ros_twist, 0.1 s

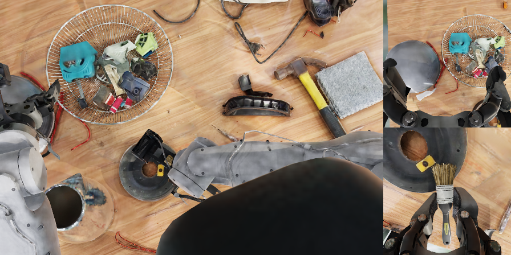R 319 -2 64, 19 11 -98, 53 -85 1, 23. L 559 236 282, 80 -13 -58, -14 -99 3, 120. Camera 180 26 1110, 21 -9 -97, -39 -92 0

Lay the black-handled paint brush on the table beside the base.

right_twist: {linear: {x: -0.130, y: -0.080, z: -0.010}, angular: {x: -0.03, y: 0.03, z: 0.48}}
right_gripper: {position: 0.000}
left_twist: {linear: {x: 0.000, y: 0.000, z: 0.000}, angular: {x: 0.00, y: 0.00, z: 0.00}}
left_gripper: {position: 0.120}
